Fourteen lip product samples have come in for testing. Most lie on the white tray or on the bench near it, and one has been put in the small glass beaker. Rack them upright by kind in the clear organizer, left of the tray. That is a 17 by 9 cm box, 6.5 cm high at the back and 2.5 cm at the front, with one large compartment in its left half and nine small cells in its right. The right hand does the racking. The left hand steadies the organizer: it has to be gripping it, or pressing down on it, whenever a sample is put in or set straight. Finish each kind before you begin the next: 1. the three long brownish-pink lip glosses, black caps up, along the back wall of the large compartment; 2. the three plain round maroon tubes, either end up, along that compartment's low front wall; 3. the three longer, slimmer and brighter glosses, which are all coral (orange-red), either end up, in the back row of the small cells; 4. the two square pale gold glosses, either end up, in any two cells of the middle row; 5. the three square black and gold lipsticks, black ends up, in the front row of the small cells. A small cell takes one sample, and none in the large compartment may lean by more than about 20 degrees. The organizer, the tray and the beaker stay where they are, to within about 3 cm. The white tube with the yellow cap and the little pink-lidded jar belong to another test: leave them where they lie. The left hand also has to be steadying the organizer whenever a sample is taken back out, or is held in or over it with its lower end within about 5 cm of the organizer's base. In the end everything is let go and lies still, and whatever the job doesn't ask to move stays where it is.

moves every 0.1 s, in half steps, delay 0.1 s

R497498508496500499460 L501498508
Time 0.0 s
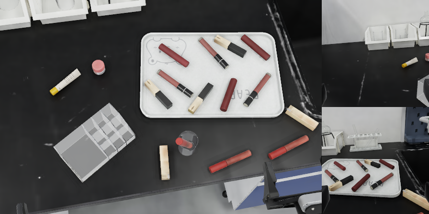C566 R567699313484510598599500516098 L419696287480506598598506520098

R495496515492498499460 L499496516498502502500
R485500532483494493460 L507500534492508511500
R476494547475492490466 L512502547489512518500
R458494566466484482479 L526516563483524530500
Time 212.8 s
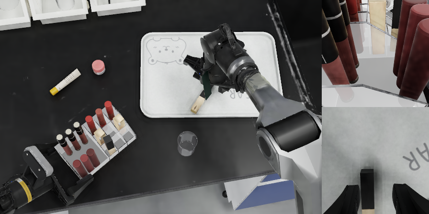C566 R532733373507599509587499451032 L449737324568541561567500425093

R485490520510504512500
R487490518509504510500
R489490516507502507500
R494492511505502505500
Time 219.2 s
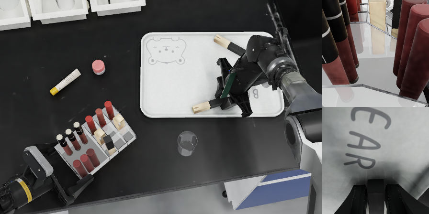C566 R538741365472595490535501406016 L449737324568541561567500425093

R498476500
R498476502
R498476502
R498476502
R498476502
R498478502
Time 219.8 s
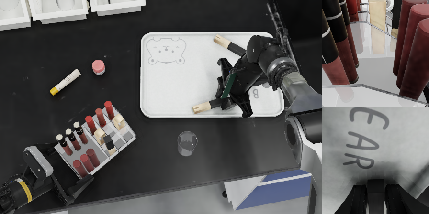C566 R538740365472595490535501406016 L449737324568541561567500425093

R498482502
R498488502
R498494502
hold
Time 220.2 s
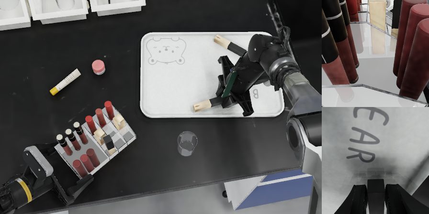C566 R538738365472596492535503406016 L449737324568541561567500425093

hold
R500486500502500500490
R500474500504500501490
R494458499512498500490
R488452496518496501490
R475446494532486503490
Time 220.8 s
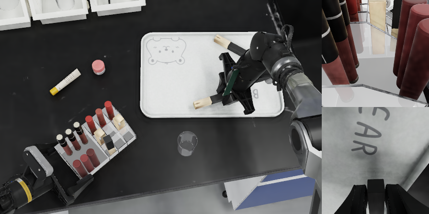C566 R538733365471596496535506407016 L449737324568541561567500425093

R460444495546476504490
R444444495560464504490
R432446495566458503490
R428452494571454502490
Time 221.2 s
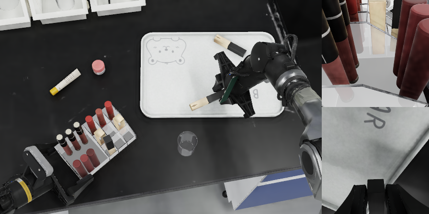C566 R533724362468594513547527416016 L449737324568541561567500425093

R428454496573454498490
R427458498576454495490
R427456500576454493490
R427456500577456489490
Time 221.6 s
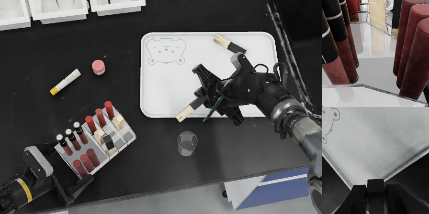C566 R522717356461586534566552446016 L449737324568541561567500425093

R427456500579456487490
R427454498582458483490
R427452498582460481490
R427450498583464479490
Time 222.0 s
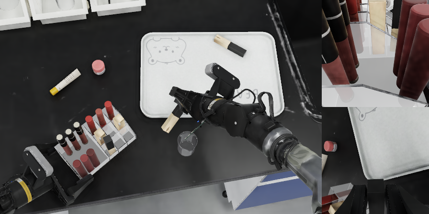C566 R510713351454573551579559486016 L449737324568541561567500425093

R425448498585464480490
R422446493587466476490
R420442491589468476490
R421442489589474474490
